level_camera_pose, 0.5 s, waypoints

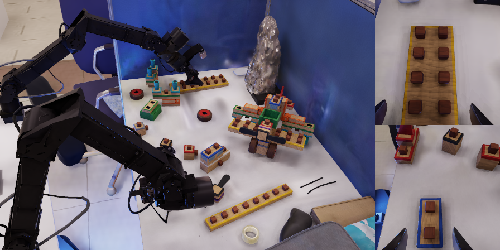R -64 686 613, -17 61 77, 98 0 22, 45. L 39 699 1159, 67 72 20, 29 0 -96, 84. Camera 740, 0 63 78, 100 0 0
R484671403483561577598500522045 L510675540567572520529500404084

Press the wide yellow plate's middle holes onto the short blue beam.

R484671403483561578598499522046 L513681540568571520529500404085
